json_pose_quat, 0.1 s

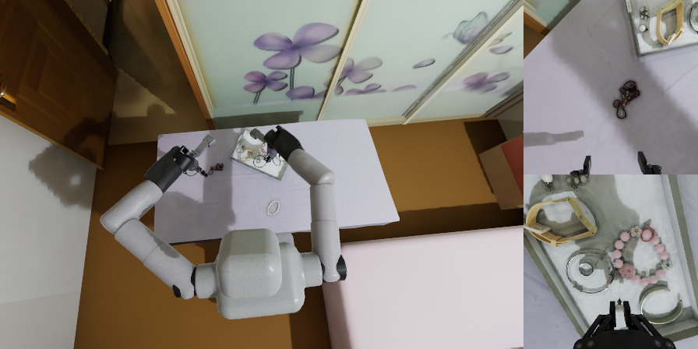R 548 -107 38, 3 1 -100, 59 -80 1, 11. L 493 261 116, 15 2 -99, -65 -75 -11, 69. Camera 44 -22 1285, 32 -2 -95, -9 -100 -1
{"right": {"position": [0.548, -0.107, 0.038], "rotation": [0.000, -0.950, -0.313, -0.016], "gripper": 0.011}, "left": {"position": [0.493, 0.261, 0.116], "rotation": [0.034, -0.934, 0.348, -0.070], "gripper": 0.069}}

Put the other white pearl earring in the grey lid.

{"right": {"position": [0.552, -0.112, 0.019], "rotation": [-0.003, -0.950, -0.311, -0.019], "gripper": 0.000}, "left": {"gripper": 0.070}}
